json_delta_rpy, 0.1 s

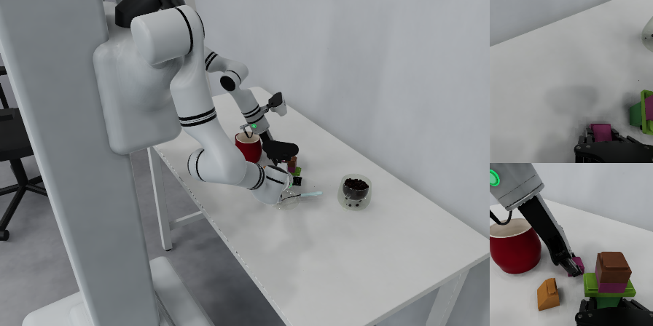R 392 -111 17, 63 54 -56, 66 -75 1, 31. L 417 -26 21, 34 -25 -91, -60 -80 0, 31. Camera -294 -915 780, 45 70 -56, 84 -55 0

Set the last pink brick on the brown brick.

{"right": {"grip": 0.30}, "left": {"position": {"x": 2.4, "y": -0.1, "z": 9.1}, "rotation": {"roll": -0.5, "pitch": -0.6, "yaw": -0.3}, "grip": 0.30}}
